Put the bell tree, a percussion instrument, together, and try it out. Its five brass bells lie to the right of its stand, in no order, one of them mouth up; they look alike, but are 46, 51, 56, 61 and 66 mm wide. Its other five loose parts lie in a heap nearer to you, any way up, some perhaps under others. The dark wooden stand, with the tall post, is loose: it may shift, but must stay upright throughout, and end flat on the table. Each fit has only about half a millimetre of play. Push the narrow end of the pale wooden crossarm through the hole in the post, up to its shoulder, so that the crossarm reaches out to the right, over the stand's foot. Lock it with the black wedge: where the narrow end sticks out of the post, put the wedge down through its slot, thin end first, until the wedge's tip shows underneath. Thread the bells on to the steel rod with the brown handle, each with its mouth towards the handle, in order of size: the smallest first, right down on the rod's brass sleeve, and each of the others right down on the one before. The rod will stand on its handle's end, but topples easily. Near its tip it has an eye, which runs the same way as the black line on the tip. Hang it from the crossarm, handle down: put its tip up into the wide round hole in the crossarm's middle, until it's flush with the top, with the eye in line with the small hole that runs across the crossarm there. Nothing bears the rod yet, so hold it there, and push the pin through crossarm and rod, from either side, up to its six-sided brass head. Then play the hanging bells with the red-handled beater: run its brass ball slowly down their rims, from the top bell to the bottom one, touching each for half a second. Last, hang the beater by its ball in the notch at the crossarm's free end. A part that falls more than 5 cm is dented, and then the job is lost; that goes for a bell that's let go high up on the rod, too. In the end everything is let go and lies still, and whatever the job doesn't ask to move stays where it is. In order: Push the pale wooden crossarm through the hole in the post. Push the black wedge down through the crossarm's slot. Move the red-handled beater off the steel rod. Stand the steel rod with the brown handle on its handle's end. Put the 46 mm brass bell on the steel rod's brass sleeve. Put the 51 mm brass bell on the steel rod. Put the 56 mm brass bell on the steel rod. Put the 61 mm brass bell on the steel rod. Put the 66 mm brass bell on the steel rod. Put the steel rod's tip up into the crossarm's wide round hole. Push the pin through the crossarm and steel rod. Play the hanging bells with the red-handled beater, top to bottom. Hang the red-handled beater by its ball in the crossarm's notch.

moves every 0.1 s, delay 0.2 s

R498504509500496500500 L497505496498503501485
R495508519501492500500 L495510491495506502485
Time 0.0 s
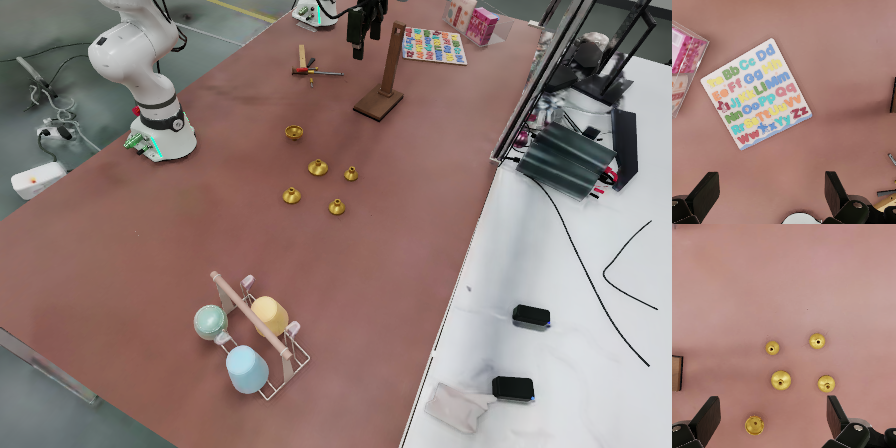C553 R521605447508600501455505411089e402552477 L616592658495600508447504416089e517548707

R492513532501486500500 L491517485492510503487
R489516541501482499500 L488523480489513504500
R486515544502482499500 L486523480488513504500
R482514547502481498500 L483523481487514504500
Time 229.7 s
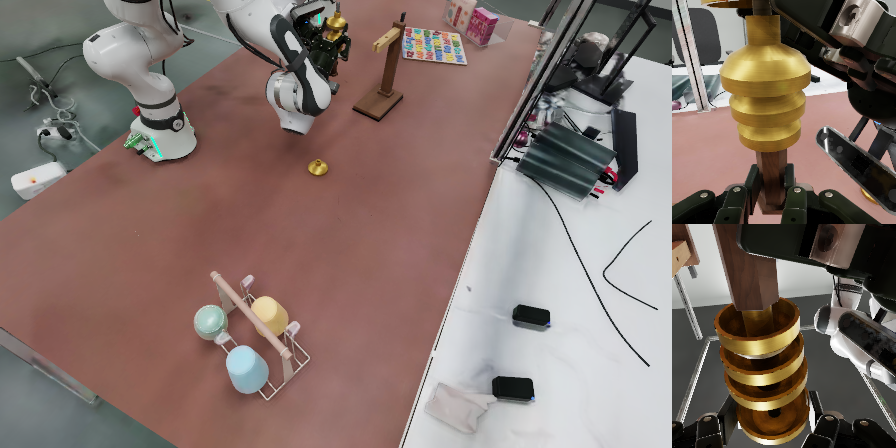C553 R507627534532451581406496534061e421564463 L506662531567533433429500429025e497566663

R503519499 L502500500
R503518499 L502500500
R503516499 L502500500
R503515499
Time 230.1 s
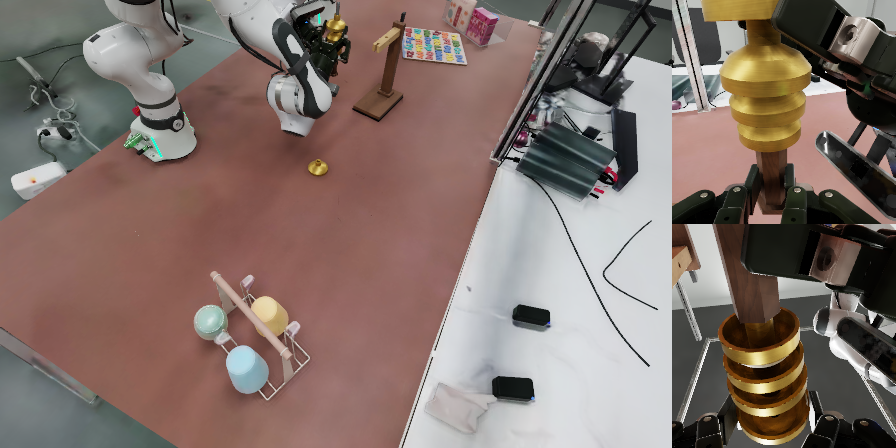C553 R507629534532451581406496534061e422565463 L506662531567533433429500429025e497566663

R503514499
R502514499
R502512499
R502510499
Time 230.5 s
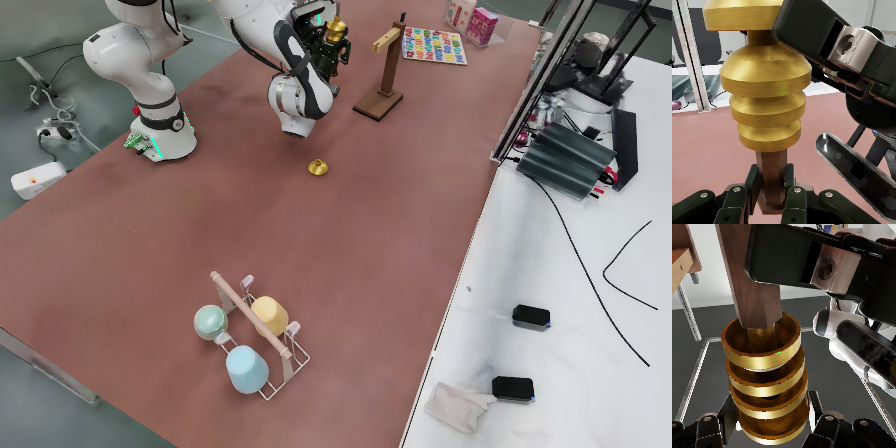C553 R507630534531451582406498534061e423567462 L507662531567533434429500429025e497566663

R502506499
R501502499
hold
L498498499
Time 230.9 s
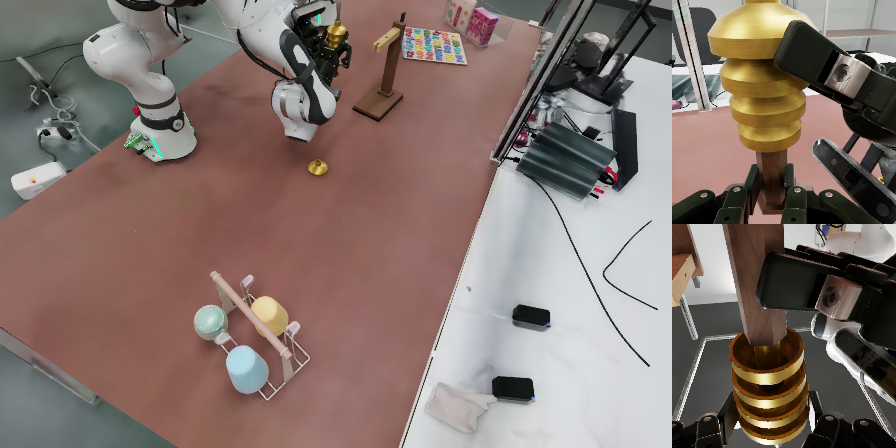C553 R508633534530450581406499533061e426569460 L507663531567534434430500429025e497566663

L498498499
L498498499
L498498499
L498498499
L498498499
L498498499
L499498499
L499498499
L499498499
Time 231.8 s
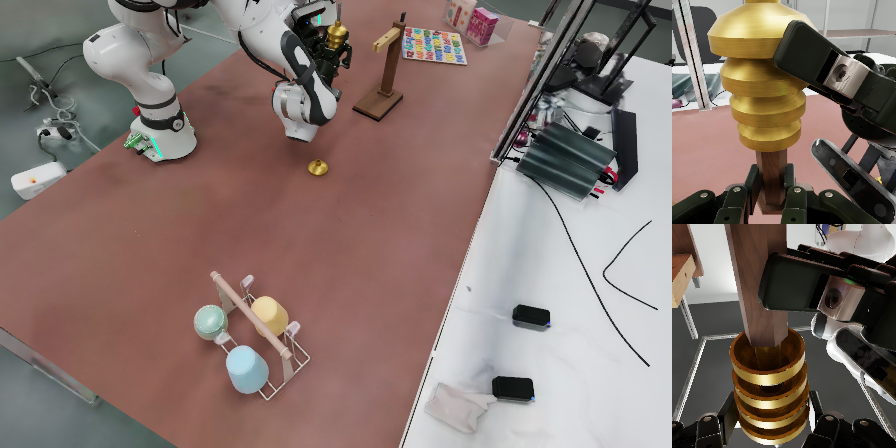C553 R508633534530450581406498533061e426570459 L507663531567534434430499429025e497566663

hold
hold
hold
hold
hold
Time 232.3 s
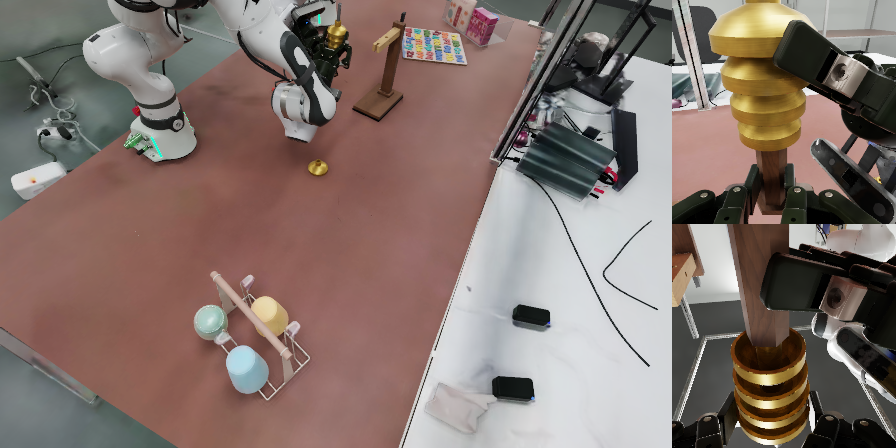C553 R508633533530449581406498534061e426570459 L507663531567534434430499429025e497566663

R500500501
R501500501
R501500501500500500516
R501500501500500500516
R501501501500500500516
R501501502500500500512
R502500502 L499503500
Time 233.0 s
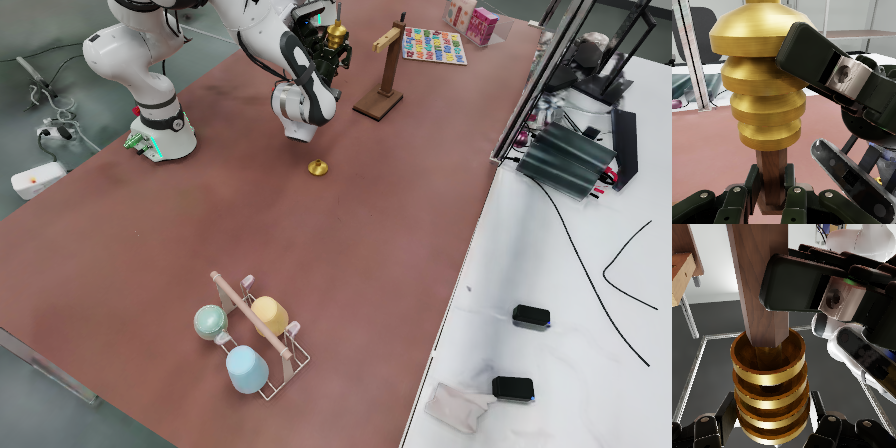C553 R508633533530449581406498534077e426570459 L507662531567533434430499428025e497566663

R502500502 L499505501
R502500502 L499506501
R502500502 L499506501
R502500502 L499506501
R502500502 L499506501
R502500502 L499505500
R499500495 L500504500
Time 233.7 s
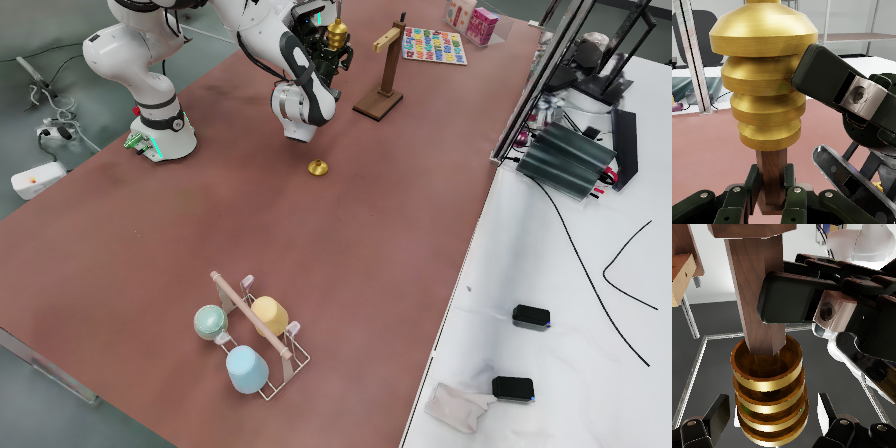C553 R508633533530449581406498534077e426570459 L507661531567533434430499429025e497566663

R497500489 L500502499
R492500475
R486499462
R483498459
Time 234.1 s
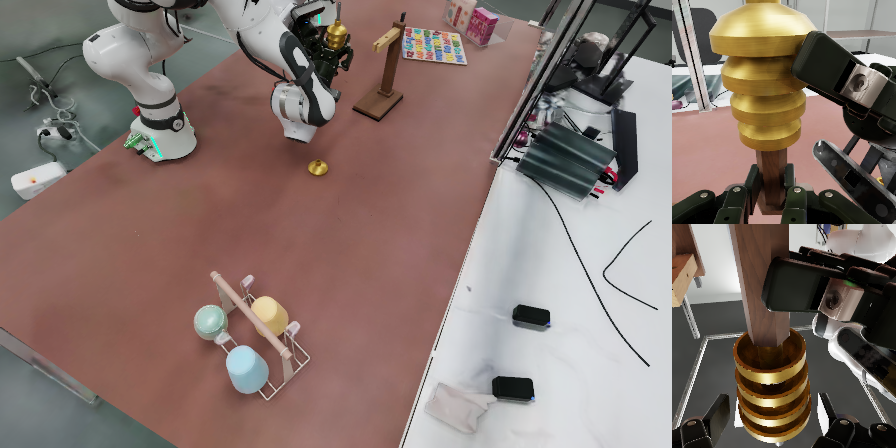C553 R508633532531450581406498534077e426570458 L507663531567533434430500429025e497566663

R481500455497500498465
R479502455494501496465
R480506464489504491465
R483509472485506486482
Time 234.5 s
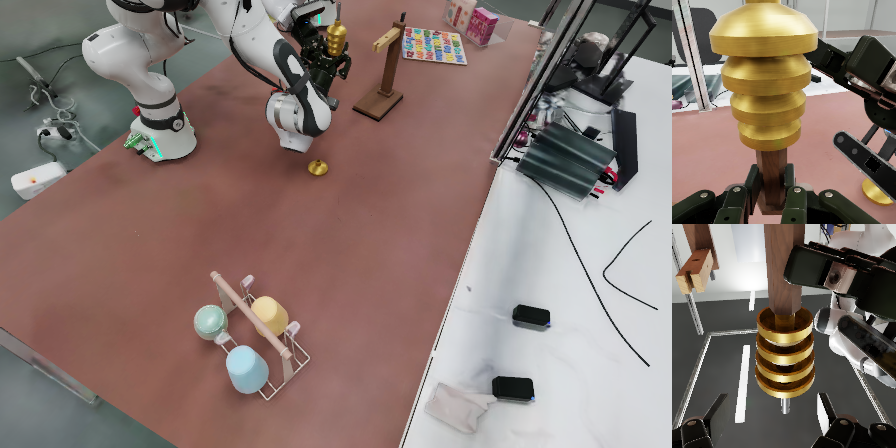C553 R506635520531451581407500536060e423569455 L507663531567533434430500429025e497566663

R485512481483508482500 L501504499
R488515486481508481500 L501509499
R490518487480508481500 L501518499
R491518486479508481500 L500526499
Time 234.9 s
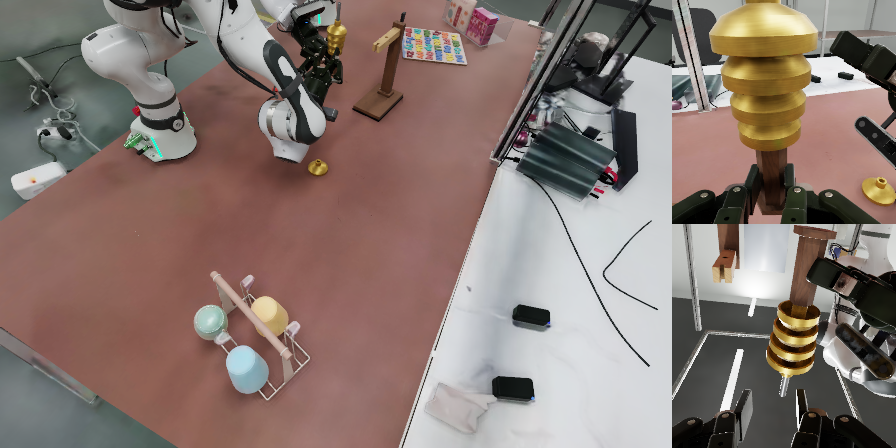C553 R503638512532458585412520542041e420568454 L507663531567533433429500429025e497566662

R491518484479508481500 L500531499
R491518483479507481500 L500533498
R491518482479507481500 L500532497
R491519482479506480500 L500530496497498500490
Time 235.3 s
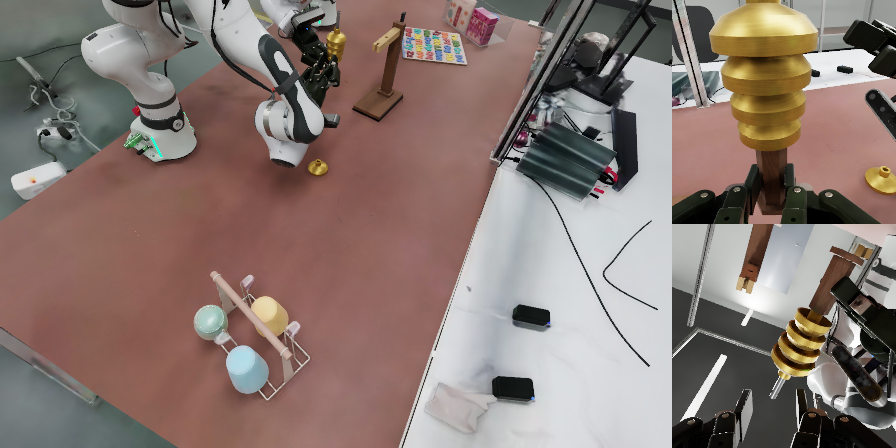C553 R502643508533469589422544544041e418566455 L507671532566535433428502430025e498569660

R491519482479505480500 L499529496497498500490
R491519483479505480500 L498529496497498500490
R492519482479504480500 L498529496497498500490
R492519482479503480500 L498528497496498499490
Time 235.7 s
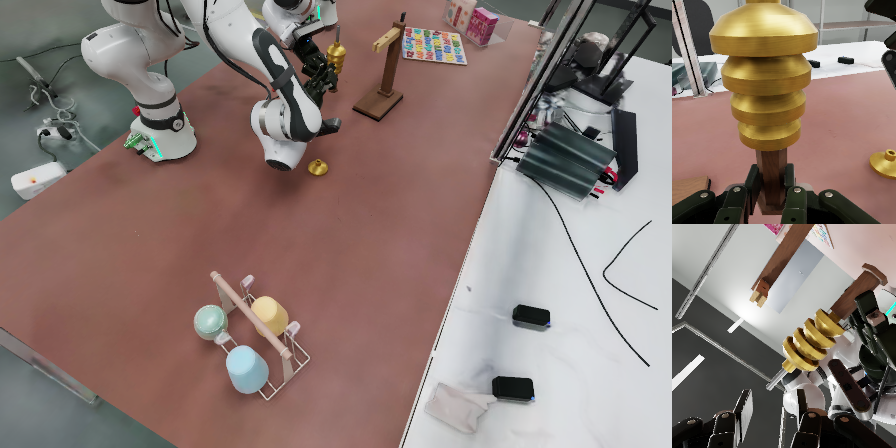C553 R501648504535480591436566539041e415564455 L507680532566535433428502430025e498574655

R492519482479502480500 L499528497496498499490
R492519482479502480500 L499529497496498499490
R492519482478501480500 L499529497497498500490
R492519481478500480500 L499529497497497500490
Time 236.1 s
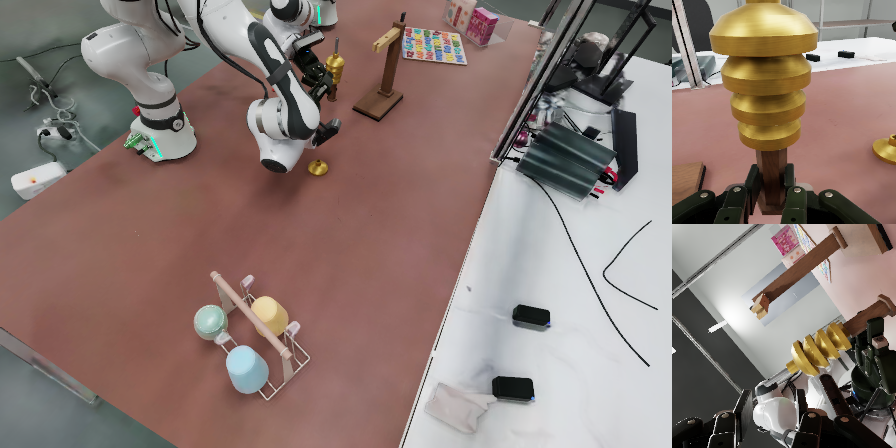C553 R501654499537492592453584527041e413562456 L507689532566535433428502430025e498579651

R492518481478499480500 L499528497497497500490
R492518481478499480500 L499528497496498499490
R492518481478498480500 L499526497496498499490
R491518481479498481500 L499525498496498499490
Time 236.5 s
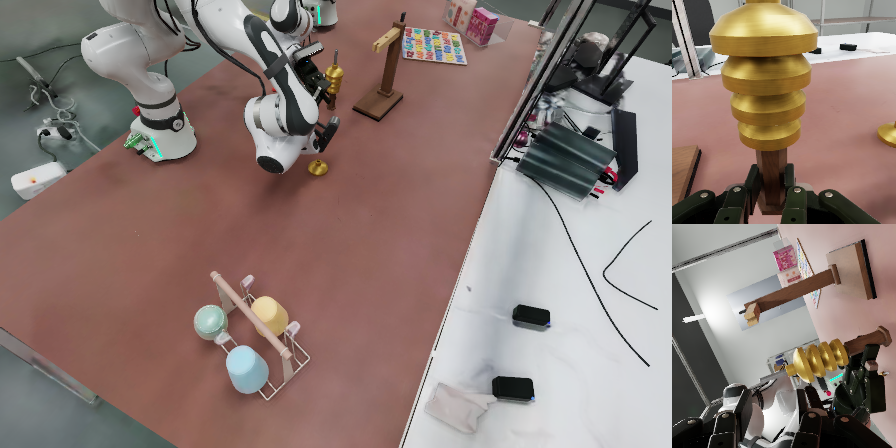C553 R500659495538504592472596508041e412561458 L507698531566535434429503430025e497585648

R491518481479497481500 L499521499497498500490
R490519481479496481500 L499518498497498500490e501519491
R490519481478495481500 L499514499496498500490e502516492
R490519481478495481500 L499512499496498500490
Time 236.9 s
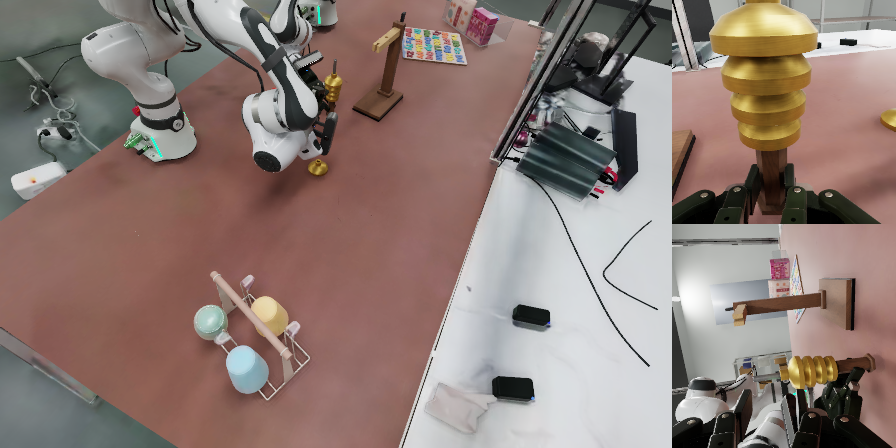C553 R500665490539515591491599488041e410559459 L507705531566535433428503430025e497590645

R490518481478494481500 L499511500497498500490
R489518482478494481500 L499509501497497501490
R488519482478493482500 L499507501497497501490
R487519483478492482500 L499506501497497501490
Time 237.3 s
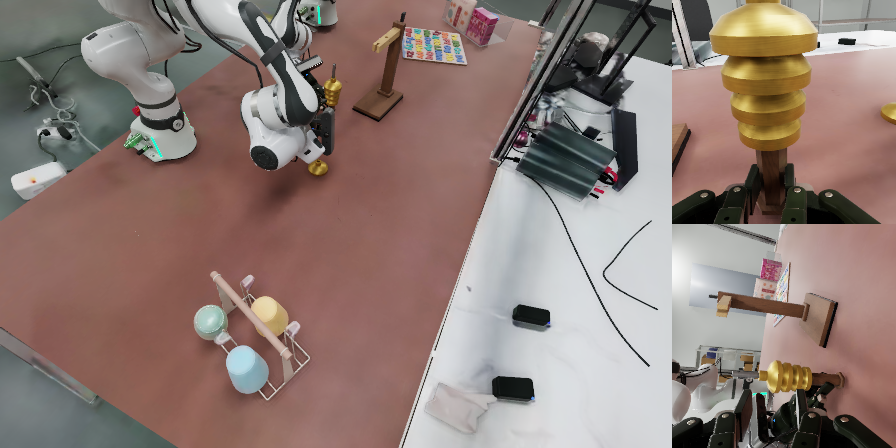C553 R500670485540526588511594467041e409558460 L507708531566533433428503431025e497593644

R486519483478491483500 L499505502497498501490
R487519484478491483500 L499505502497498501490
R487519484478490483500 L499504502497498501490
R487519485478490484500 L499503502498497501490e508507498
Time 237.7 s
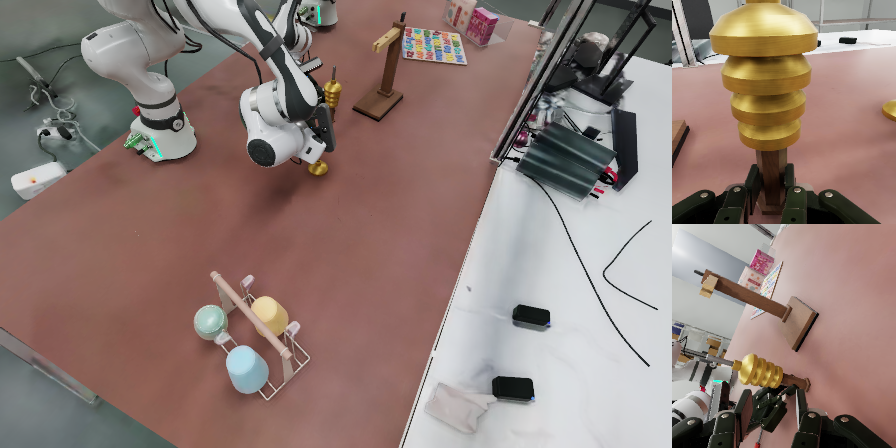C553 R499675480541537583530581449041e407557461 L507709531566533433428503430025e497594643

R487519486478489484500 L499503502498497501490e508507498
R487519487478488485500 L500503502498497501490
R487519487478487485500 L501504502
R488519487478486485500 L501503501
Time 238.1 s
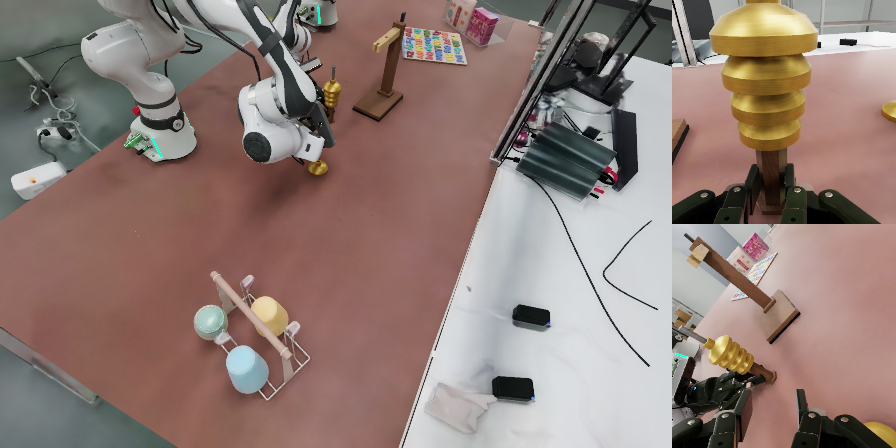C553 R498681475542547578547562437041e406557462 L507710531567533433429501430025e498595643

R488519487478486486500 L500502501
R488519487478485486500 L500502502
R488518487478485487500 L500502502
R489517488479485488500 L500502502
